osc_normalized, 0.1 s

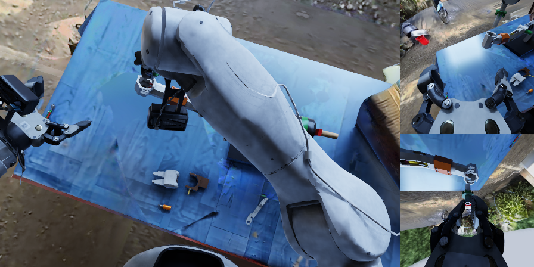R 536 128 293, 30 34 -89, -20 94 29, 13. L 452 306 238, 84 -44 -32, -50 -86 -13, 120. Camera 232 -15 857, 30 5 -95, 17 -98 0

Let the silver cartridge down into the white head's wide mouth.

[0.001, -0.001, -0.017, 0.000, 0.000, 0.000, 1.00, 0.000, 0.000, 0.000, 0.000, 0.000, 0.000, -1.00]
